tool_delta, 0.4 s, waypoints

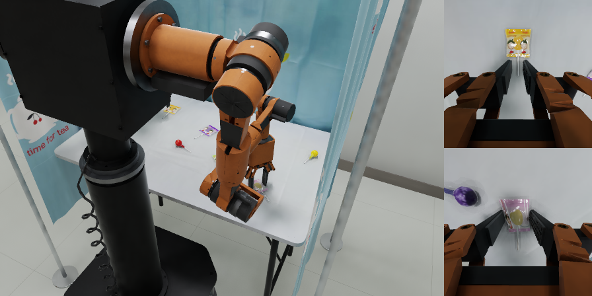R 132 890 914, 1 100 0, 91 -1 41, 44. L -233 838 1350, 7 99 15, 90 0 -43, 19. Camera 902, 1 63 78, 100 -1 0

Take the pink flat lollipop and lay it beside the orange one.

R509494452501499511489 L454558470494508529515
